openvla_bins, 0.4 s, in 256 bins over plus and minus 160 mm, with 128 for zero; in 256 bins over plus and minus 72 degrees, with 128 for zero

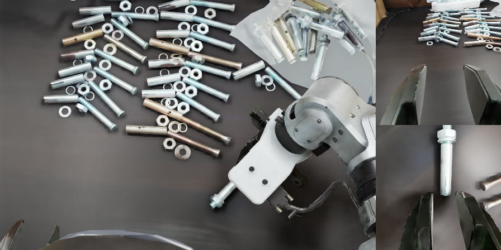R 81 56 761, -38 43 82, -70 -71 5, 21. L -166 119 650, 18 -80 57, 98 19 -4, 35. Camera 759, 0 -31 -95

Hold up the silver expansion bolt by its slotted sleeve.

128 129 133 128 128 128 66 128 128 128 128 128 128 106
